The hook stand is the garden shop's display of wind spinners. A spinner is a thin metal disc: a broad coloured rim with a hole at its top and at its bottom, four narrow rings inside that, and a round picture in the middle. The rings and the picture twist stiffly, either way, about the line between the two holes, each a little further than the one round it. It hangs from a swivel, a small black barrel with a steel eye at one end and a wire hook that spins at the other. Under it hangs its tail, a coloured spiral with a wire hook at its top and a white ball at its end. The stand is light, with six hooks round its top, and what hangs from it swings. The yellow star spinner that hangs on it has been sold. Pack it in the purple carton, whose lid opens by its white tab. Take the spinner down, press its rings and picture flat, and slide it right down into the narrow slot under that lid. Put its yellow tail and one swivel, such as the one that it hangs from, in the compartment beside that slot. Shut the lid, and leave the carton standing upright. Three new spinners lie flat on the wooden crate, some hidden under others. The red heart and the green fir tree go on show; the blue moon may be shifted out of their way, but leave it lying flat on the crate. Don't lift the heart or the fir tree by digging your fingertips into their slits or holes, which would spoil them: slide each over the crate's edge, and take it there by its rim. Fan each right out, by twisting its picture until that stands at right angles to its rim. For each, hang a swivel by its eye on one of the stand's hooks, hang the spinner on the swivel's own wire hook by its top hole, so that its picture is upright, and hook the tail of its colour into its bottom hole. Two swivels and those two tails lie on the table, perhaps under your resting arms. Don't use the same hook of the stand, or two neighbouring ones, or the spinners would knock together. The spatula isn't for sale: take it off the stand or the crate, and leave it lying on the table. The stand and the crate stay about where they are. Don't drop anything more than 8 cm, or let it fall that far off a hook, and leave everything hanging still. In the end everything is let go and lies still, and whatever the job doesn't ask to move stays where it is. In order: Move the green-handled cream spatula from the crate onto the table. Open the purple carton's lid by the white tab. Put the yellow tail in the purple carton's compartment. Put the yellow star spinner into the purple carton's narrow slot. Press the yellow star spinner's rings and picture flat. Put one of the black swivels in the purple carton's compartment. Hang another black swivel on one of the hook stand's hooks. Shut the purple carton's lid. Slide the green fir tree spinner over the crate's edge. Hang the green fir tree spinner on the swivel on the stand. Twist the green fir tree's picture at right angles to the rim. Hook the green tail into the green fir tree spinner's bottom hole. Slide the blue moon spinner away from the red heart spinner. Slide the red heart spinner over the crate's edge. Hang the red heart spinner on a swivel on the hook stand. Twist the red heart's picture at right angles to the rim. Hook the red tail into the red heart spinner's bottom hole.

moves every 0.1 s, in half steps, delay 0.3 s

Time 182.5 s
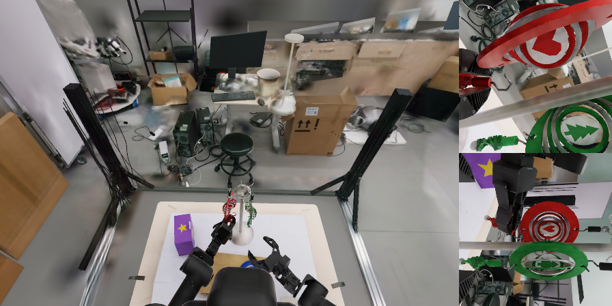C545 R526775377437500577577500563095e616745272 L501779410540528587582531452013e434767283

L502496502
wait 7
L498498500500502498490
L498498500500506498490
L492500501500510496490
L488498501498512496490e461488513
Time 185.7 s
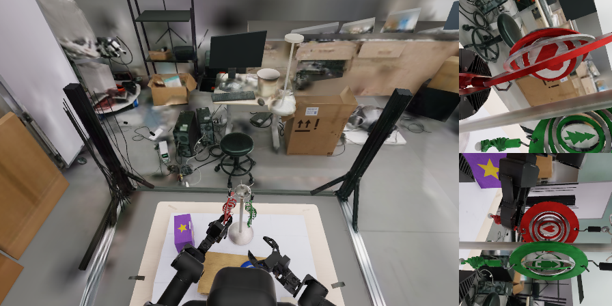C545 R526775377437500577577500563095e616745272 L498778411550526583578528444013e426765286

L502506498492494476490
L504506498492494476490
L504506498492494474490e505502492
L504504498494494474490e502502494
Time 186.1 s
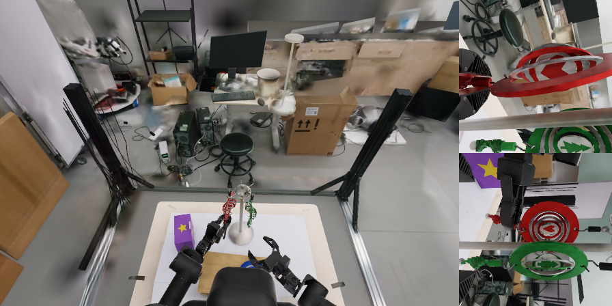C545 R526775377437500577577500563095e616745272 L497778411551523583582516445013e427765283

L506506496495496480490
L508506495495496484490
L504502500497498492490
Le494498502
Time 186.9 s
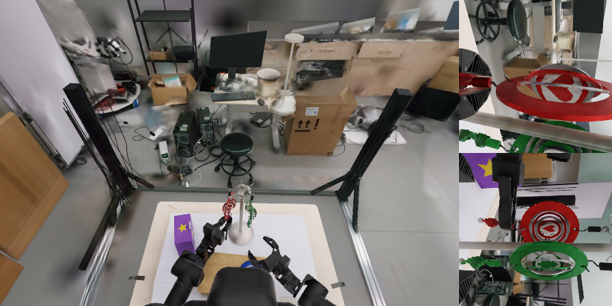C545 R526775377437500577577500563095e616745272 L499780410551516584586493449013e431767281

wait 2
L500500500500500498522
L500500500500500498522
L500502500500500500518
L500502498500500500508
hold
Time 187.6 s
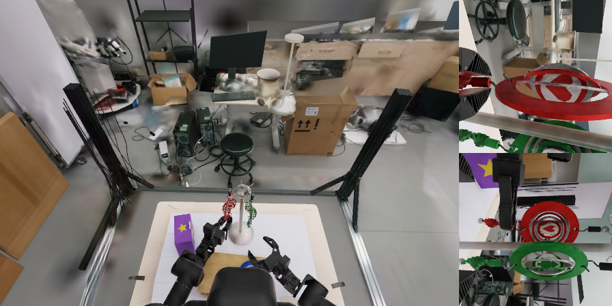C545 R526775377437500577577500563095e616745272 L499779411551516584586493449020e430766281

hold
hold
hold
hold
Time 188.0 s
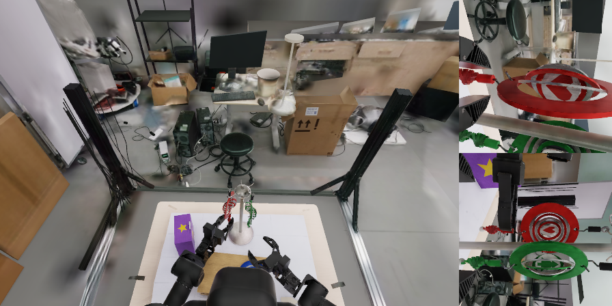C545 R526775377437500577577500563095e616745272 L499779411551516584586493449033e430767281

hold
hold
hold
L493498492
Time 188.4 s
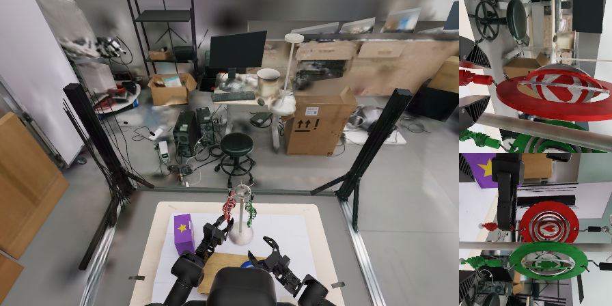C545 R526775377437500577577500563095e616745272 L499780410551516584586493449033e430767281

L489496483
L480496467
L473496456
R505496492 L466494448498498500506e455486455
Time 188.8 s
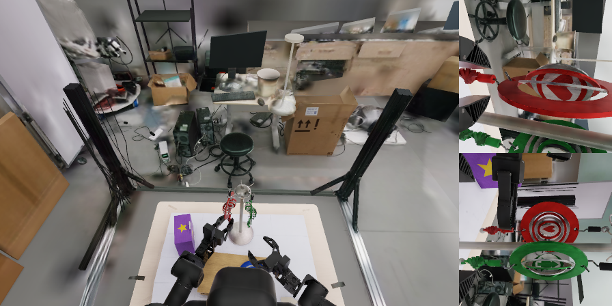C545 R526775377437500577577500563095e616745272 L498779409551516584586493449033e429766279

R511492485 L464490446498498500506e455484451
R522488474 L462486442500502502517
R530484466 L460486439500500500514
R532484462 L458484437500500500522
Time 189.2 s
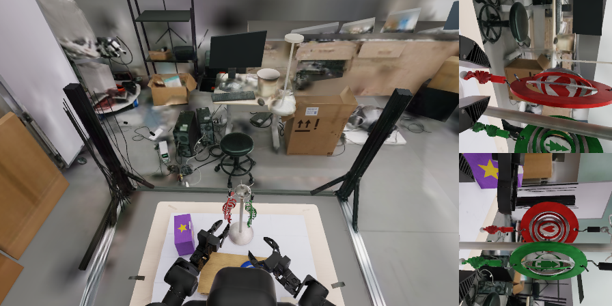C545 R526775376437500577577500563095e617744271 L493778400551516585586492450036e423765271

R532482462 L458484435500500500516
R524486470 L465486450500500500516
R517490479 L478492463498500500510
R509494489 L489496483500500500506
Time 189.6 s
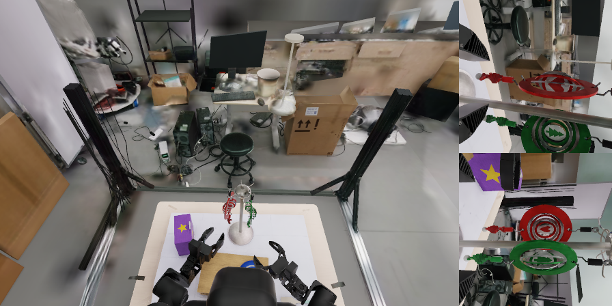C545 R532772369437500577577500563095e623738268 L484774388551516584586493449057e415760260

R504498498 L496498494
hold
hold
hold
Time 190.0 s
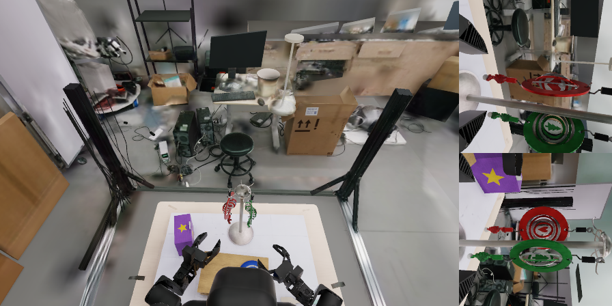C545 R535771365437500577577500563095e626733267 L480772382551516585586493449069e411756253

hold
hold
hold
hold
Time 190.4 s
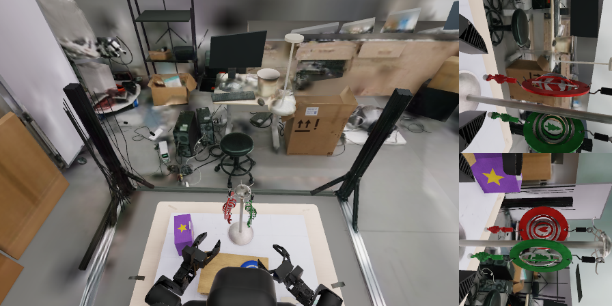C545 R535771365437500577577500563095e626733267 L480772382551516585586493449069e411756253

hold
hold
hold
hold
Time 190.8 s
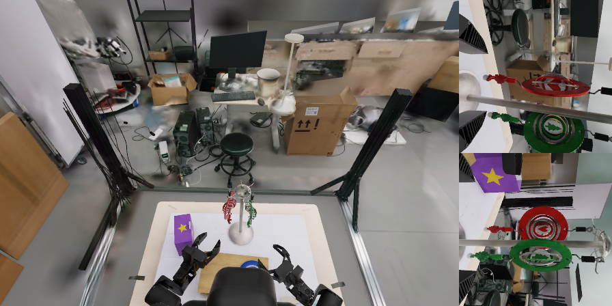C545 R535770365437500577577500563095e626733267 L480773382551516584586493449069e411756253

hold
hold
hold
hold
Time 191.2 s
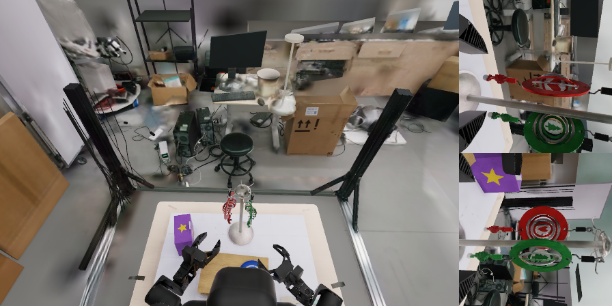C545 R535770365437500577577500563095e626733267 L480773382551516584586493449069e411756253

done
